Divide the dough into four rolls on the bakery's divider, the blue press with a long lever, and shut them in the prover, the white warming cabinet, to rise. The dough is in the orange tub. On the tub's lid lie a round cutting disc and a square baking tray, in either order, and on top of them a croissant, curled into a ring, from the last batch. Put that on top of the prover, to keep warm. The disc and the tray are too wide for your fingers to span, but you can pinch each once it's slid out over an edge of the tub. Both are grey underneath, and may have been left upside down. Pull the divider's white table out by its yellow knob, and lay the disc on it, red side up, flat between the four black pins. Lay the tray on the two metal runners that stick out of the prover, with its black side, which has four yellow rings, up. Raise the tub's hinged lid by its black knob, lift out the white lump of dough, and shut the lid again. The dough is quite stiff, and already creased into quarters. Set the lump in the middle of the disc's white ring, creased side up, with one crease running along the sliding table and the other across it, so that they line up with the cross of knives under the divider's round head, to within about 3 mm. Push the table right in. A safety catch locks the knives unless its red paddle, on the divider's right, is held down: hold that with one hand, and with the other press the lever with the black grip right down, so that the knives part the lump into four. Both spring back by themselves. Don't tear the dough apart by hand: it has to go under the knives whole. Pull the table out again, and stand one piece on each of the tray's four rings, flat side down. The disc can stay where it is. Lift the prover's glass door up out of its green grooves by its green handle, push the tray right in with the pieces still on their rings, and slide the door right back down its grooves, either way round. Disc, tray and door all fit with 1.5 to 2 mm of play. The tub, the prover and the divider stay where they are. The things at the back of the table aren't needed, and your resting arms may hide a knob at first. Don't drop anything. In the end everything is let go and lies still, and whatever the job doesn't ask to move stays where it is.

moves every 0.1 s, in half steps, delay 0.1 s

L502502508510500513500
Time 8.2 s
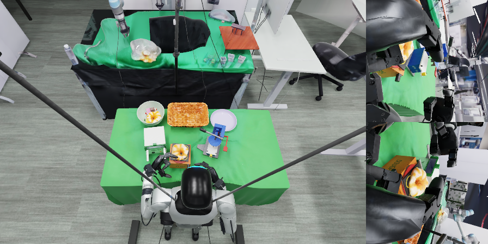C558 R520763332401499490491458590098e557763272 L488760343592493462468541415095e457763290

L503506517519502526500
L505512534541504553492
L507518546558506571492
L508522555572510584483
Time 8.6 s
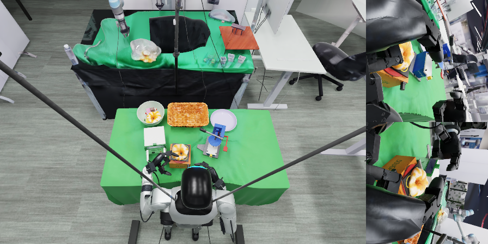C558 R520763332401499490491458590098e557763272 L489761347591517461458547422093e455763295

L506524556576514588486
L504526557579522589479
L503526555578528587484
L502526556579536584487
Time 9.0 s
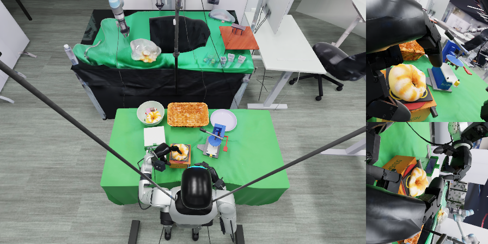C558 R520763332401499490491458590098e557763272 L491764358562575476426547452073e453759309

L500526557577540581493
L497524552566540573500
L493522545556540563500
L491516533540530547500
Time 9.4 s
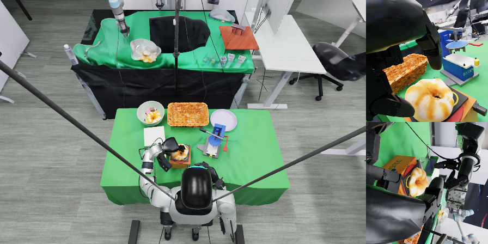C558 R520763332401499490491458590098e557763272 L492768368514598511401515494065e454753322

L491510525527522533500
L494502515514512517500
L497496511506506506500
L499492507
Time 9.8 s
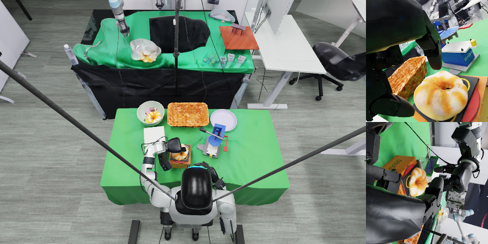C558 R520763332401499490491458590098e557763272 L491771370501598520400500505065e455750326

L499490507
L499488507
L499488507
L500490504
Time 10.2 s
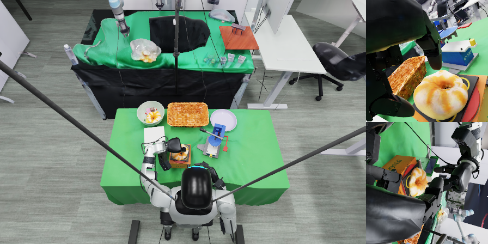C558 R520763332401499490491458590098e557763272 L491770371501598520400500505065e455750326

L502494503
L501494502
hold
hold
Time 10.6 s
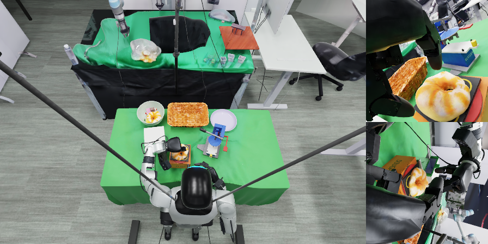C558 R520763332401499490491458590098e557763272 L491770371502598521400501505065e455750327

hold
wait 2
L499516503503498501500
L496532505
L494548506
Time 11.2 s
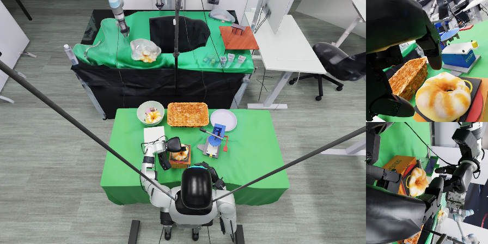C558 R520763332401499490491458590098e557763272 L491770371503598522400502505064e455750327

L495556503
L497554502
L498548501
L499538498
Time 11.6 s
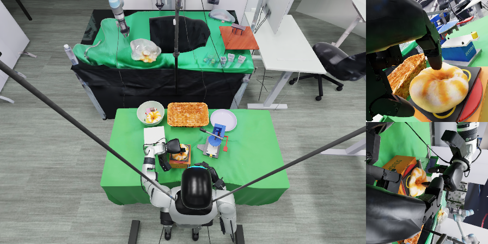C558 R520763332401499490491458590098e557763272 L490778373502597523400502504064e456751326

L501534497
L501524497
L500516496
L500510496497500502460
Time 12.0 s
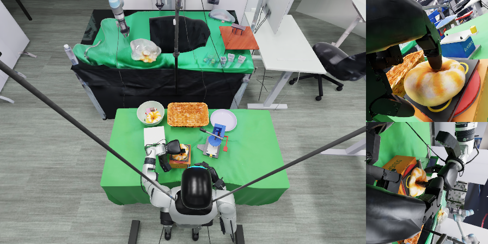C558 R520763332401499490491458590098e557763272 L490781373502597523400501504064e456751326

L500508496497500502460
L500508496497500502470
L502506495498502501484
L503504496498502501485
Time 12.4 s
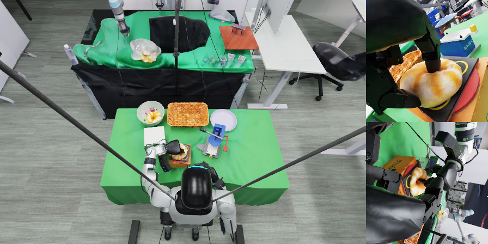C558 R520763332401499490491458590098e557763272 L490782373502598522400501503040e456751326

L501504497498502501486
L501504497501502502486
L501504497
hold
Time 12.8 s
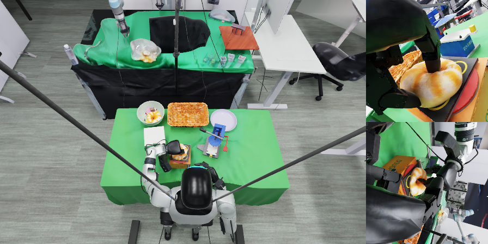C558 R520763332401499490491458590098e557763272 L490782373502597522400501504040e456751326

L499502498
hold
L499502498
hold
L499484498
L499464498
L491446505499494498490
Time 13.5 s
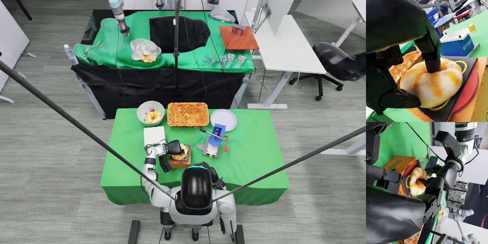C558 R520763332401499490491458590098e557763272 L490782372500598522400499505040e456751326

L487432518502488495490
L454430553503464494490
L421436580503442494490
L390448598503420494490
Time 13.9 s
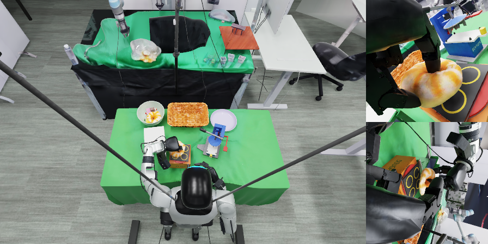C558 R520763332401499490491458590098e557763272 L483772378495598520401497488040e455748328

L379454604504410491490
L380470589505414493490
L386482570504420495490
L412490544505442497490
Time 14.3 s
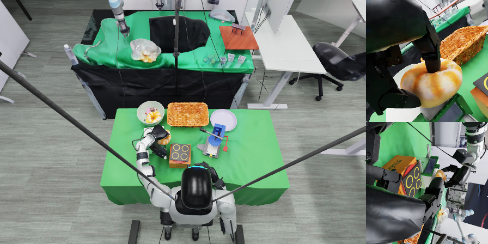C558 R520763332401499490491458590098e557763272 L465769391489598516415499447040e453743330

L435490531506460499490
L463486520506478499490
L481484515506488499490
L492482511506496499490
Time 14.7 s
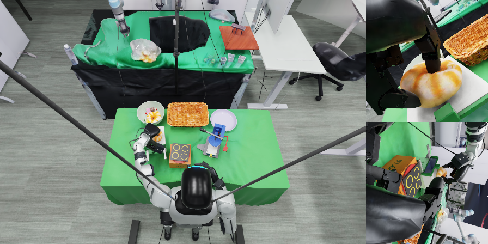C558 R520763332401499490491458590098e557763272 L455770395485598513429498430040e452741331

L495480512506498499490
L497480511506498499490
L496480509507498501490
L497486506
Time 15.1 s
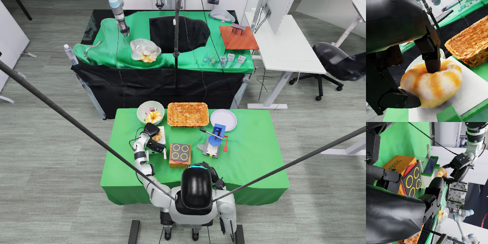C558 R520763332401499490491458590098e557763272 L455770396485598513430499429039e452741331

L498488505
L499494503
L499496503
hold
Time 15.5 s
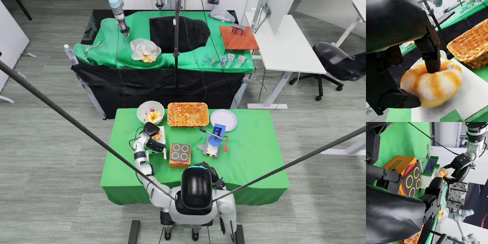C558 R520763332401499490491458590098e557763272 L455768396485598515430500429039e452741331

hold
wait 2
L498510497
L494520494499498498490
L495524496
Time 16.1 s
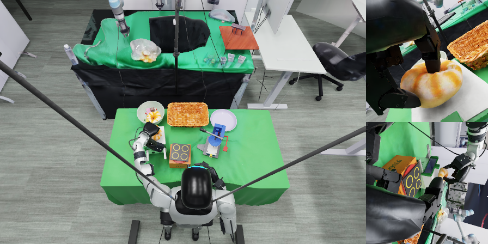C558 R520763332401499490491458590098e557763272 L455768396486598516430501428039e452741331

L497528495
L498528497
L500526496
L502520495
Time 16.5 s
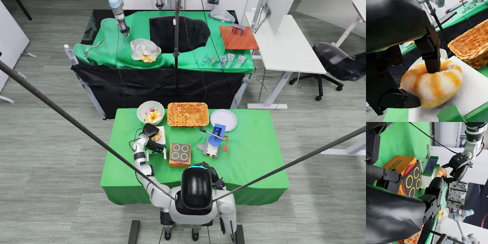C558 R520763332401499490491458590098e557763272 L454771396486598516431502428039e451741330

L503512496
L503510496498502501530
L503510496497502502530
L503510496497502502521
